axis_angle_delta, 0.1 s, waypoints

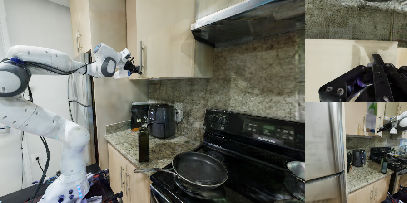R 475 77 622, 92 20 -33, -23 97 -5, 0. Camera -43 -740 544, 61 78 -14, 79 -62 0

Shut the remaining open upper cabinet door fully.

position: 9.5 4.0 -1.0; rotation: 0.99 -0.13 -0.03 2.8
